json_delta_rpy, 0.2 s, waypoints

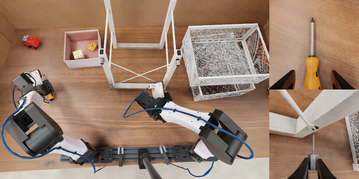R 281 -118 70, 64 -41 -66, -2 -86 52, 13. L 342 507 55, 53 24 -81, 42 -91 0, 44. Camera 19 47 893, 33 -1 -94, -2 -100 0

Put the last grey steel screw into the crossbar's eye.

{"right": {"position": {"x": 1.9, "y": 1.1, "z": 2.1}, "rotation": {"roll": 0.2, "pitch": 0.0, "yaw": -0.2}, "grip": 0.00}, "left": {"position": {"x": -0.1, "y": -0.2, "z": -0.2}, "grip": 0.47}}
